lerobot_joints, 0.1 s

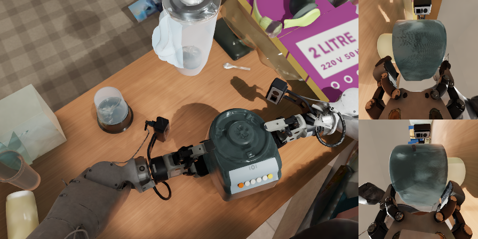R joints -18 -8 -5 -88 85 -30 70, 370 -264 105, 23 97 0, -1 0 -100, 120. L joints 170 87 -130 -65 -119 -45 -54, 394 -151 104, -22 -98 -2, 0 -2 100, 110. Camera 205 45 847, 37 -21 -90, -50 -87 0
{"right_j1.pos": -17.7, "right_j2.pos": -8.0, "right_j3.pos": -5.0, "right_j4.pos": -87.8, "right_j5.pos": 85.2, "right_j6.pos": -30.0, "right_j7.pos": 69.8, "right_grip.pos": 100, "left_j1.pos": 169.8, "left_j2.pos": 87.0, "left_j3.pos": -130.1, "left_j4.pos": -65.1, "left_j5.pos": -118.8, "left_j6.pos": -45.0, "left_j7.pos": -54.0, "left_grip.pos": 91}

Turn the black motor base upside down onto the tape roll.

{"right_j1.pos": -18.1, "right_j2.pos": -8.6, "right_j3.pos": -5.4, "right_j4.pos": -87.4, "right_j5.pos": 85.0, "right_j6.pos": -30.8, "right_j7.pos": 69.9, "right_grip.pos": 66, "left_j1.pos": 170.5, "left_j2.pos": 87.0, "left_j3.pos": -130.3, "left_j4.pos": -64.4, "left_j5.pos": -118.8, "left_j6.pos": -45.6, "left_j7.pos": -54.3, "left_grip.pos": 57}
